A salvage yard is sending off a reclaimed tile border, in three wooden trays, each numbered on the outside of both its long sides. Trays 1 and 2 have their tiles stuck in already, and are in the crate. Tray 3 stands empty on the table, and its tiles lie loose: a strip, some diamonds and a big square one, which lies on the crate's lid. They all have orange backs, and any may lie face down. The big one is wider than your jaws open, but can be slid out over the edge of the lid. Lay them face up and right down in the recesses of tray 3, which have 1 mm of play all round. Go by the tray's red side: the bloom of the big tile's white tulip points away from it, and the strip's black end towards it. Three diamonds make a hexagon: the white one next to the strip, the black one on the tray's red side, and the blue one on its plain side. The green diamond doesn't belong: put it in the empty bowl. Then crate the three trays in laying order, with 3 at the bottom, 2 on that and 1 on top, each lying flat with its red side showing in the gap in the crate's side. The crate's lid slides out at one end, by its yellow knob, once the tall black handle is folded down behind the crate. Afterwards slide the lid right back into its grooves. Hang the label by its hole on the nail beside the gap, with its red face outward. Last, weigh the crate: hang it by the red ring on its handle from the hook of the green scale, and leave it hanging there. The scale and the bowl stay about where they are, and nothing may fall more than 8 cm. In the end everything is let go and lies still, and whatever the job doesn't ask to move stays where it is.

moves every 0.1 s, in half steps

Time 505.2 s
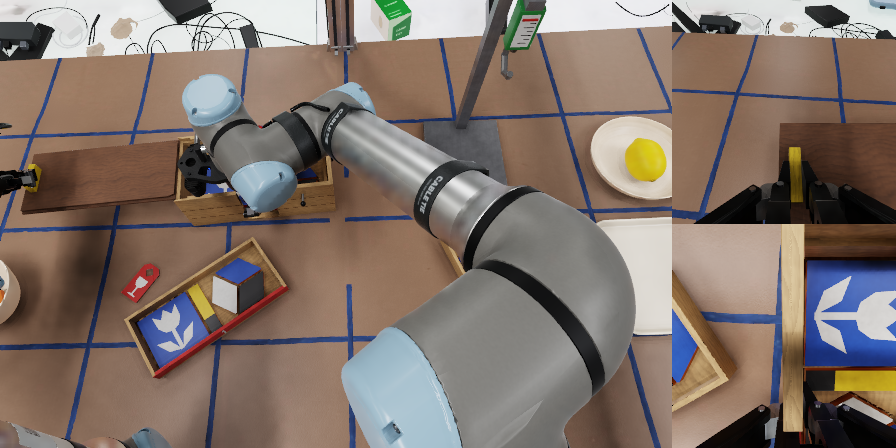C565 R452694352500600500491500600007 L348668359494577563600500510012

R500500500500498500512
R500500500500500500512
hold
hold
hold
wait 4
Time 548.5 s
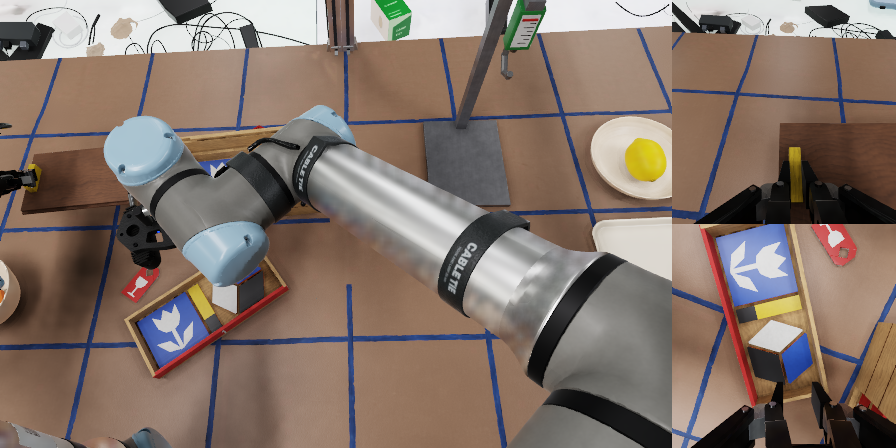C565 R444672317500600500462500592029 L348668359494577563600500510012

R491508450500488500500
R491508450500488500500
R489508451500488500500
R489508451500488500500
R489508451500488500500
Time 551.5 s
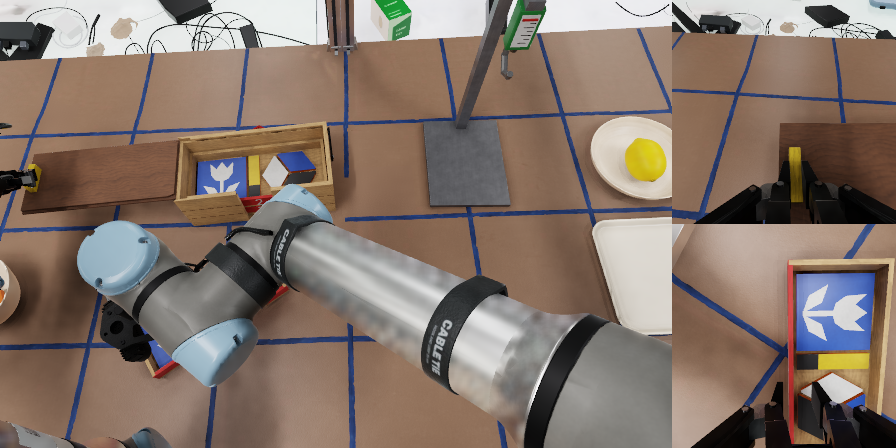C565 R439682292500600500443500582029 L348668359494577563600500510012

R501510493
R502510495500498500500
R502510495
R502510495
R499510494
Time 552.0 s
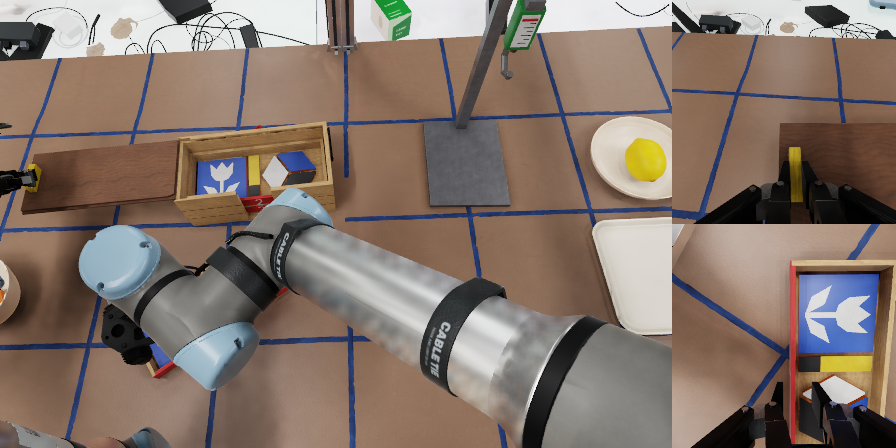C565 R439682291500600500443500582029 L348668359494577563600500510012

R500510496
R500508496
R501506497
R501504497
R501504497
R502504499
hold
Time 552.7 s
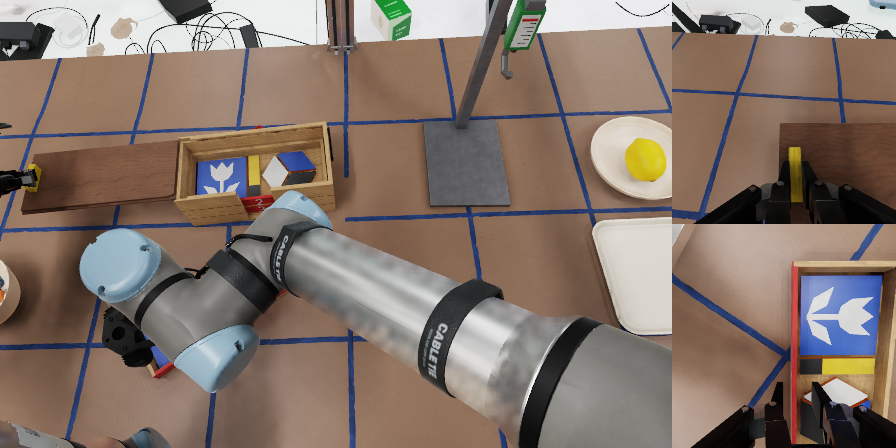C565 R439683290500600500443500582029 L348668359494577563600500510012

hold
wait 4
R500508500
R500516500
R501524502
R501528502
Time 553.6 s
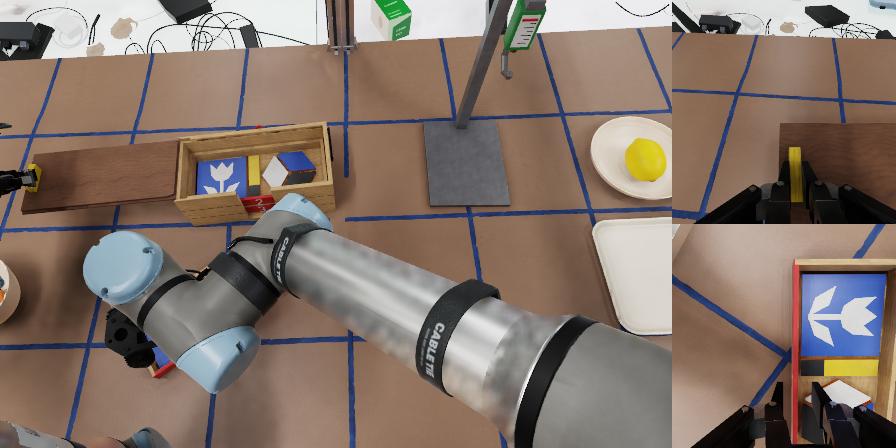C565 R439685290500600500443500582029 L348668359494577563600500510012

R501528502
R501526502
R501524502
R501522502
R500520500
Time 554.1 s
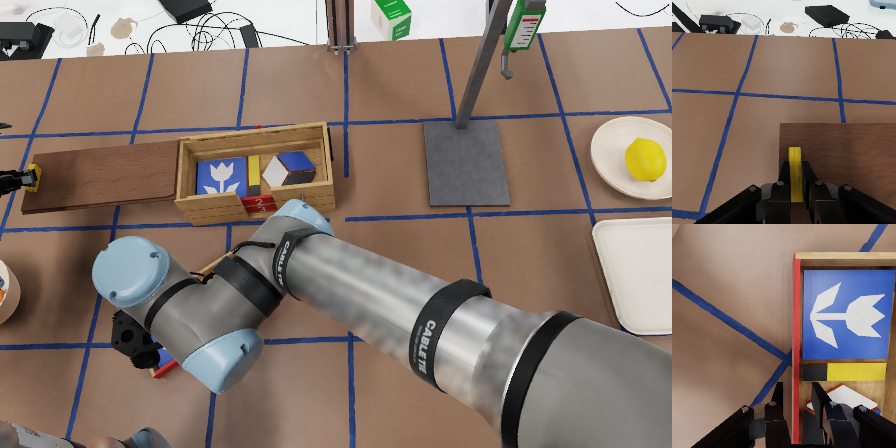C565 R439689290500600500443500582029 L348668359494577563600500510012

R500518500
R500518500
R500516500
R500514500
R500512500
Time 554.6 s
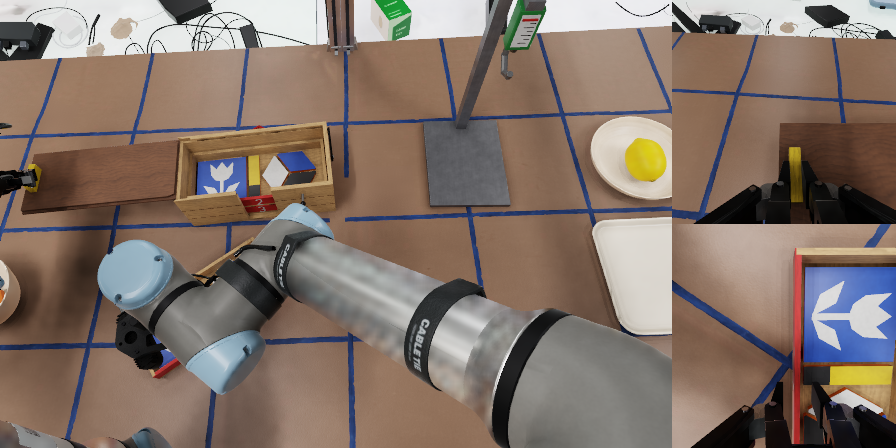C565 R439691290500600500443500582029 L348668359494577563600500510012

R500510500
R500510500
R500510500
R500508500
R500508500
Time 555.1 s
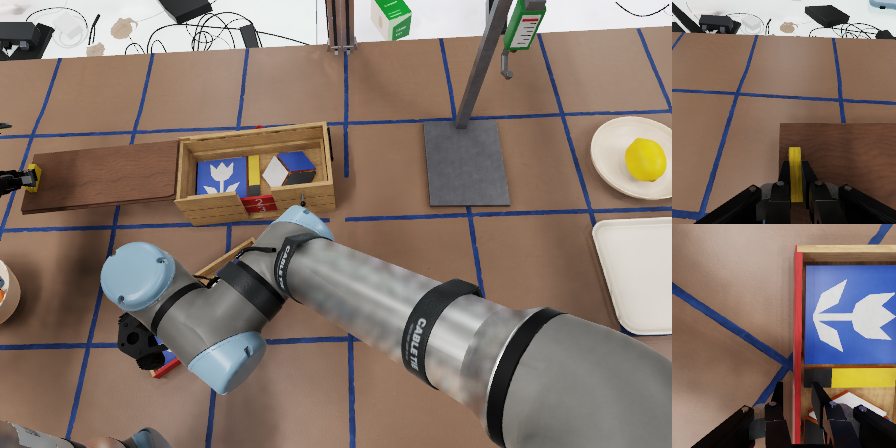C565 R439693290500600500443500582029 L348668359494577563600500510012

R500508500
R500508500
R500508500
R500508500
R500508500
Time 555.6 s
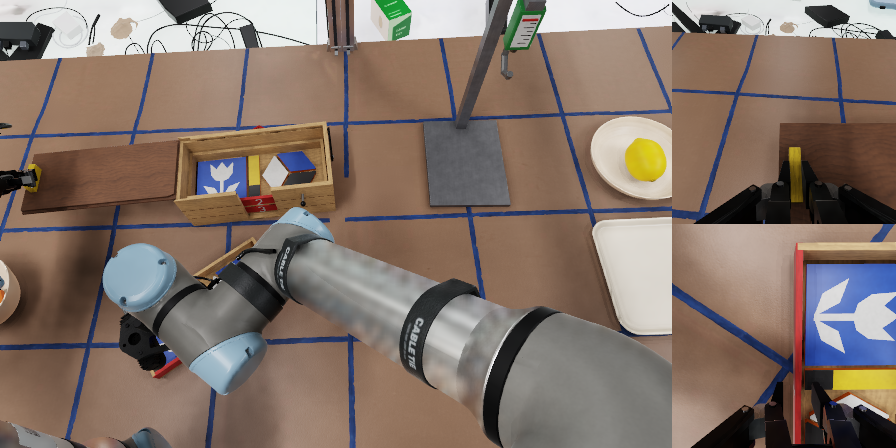C565 R439694290500600500443500582029 L348668359494577563600500510012

R500508500
R500508500
R500506500500498500472
R500504500500498500472
R500502500500498500472
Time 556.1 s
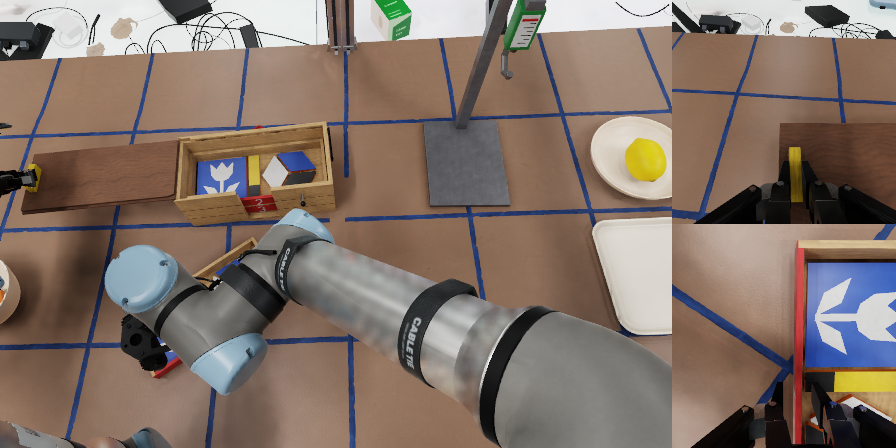C565 R439695290500600500442500582022 L348668359494577563600500510012

hold
R500500500500500500485
R500500500500500500494
R500500500500500500494
R500500500500500500494
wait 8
R500488500
R500476500
R500468500
R501456502
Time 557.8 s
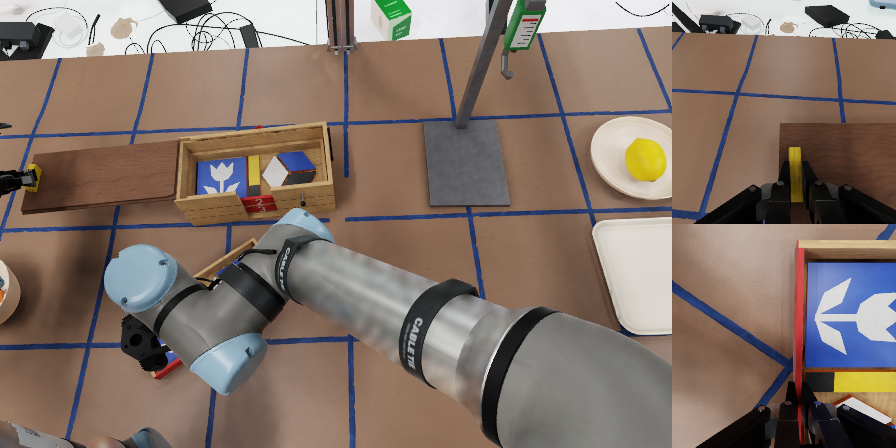C565 R439694290500600500442500581007 L348668359494577563600500510012

R497448504
R497446504
R497444504
R497442504
R498442501
